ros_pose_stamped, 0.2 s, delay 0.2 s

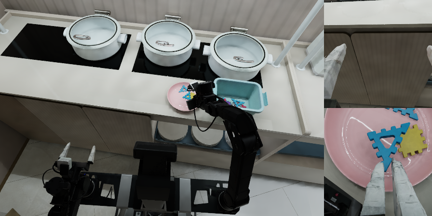R 442 -143 74, 60 33 -73, 51 -86 2, 12. L 134 330 112, 100 -1 -6, -1 -100 -6, 99. Camera -120 -27 894, 52 3 -85, 8 -100 1
right_pose: {position: {x: 0.4421, y: -0.1431, z: 0.0736}, orientation: {x: -0.895, y: -0.250, z: -0.358, w: 0.087}}
right_gripper: {position: 0.0118}
left_pose: {position: {x: 0.1342, y: 0.3302, z: 0.1121}, orientation: {x: -0.726, y: 0.024, z: -0.687, w: 0.019}}
left_gripper: {position: 0.0992}

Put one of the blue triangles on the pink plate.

right_pose: {position: {x: 0.4428, y: -0.1318, z: 0.0318}, orientation: {x: -0.893, y: -0.251, z: -0.360, w: 0.099}}
right_gripper: {position: 0.0066}
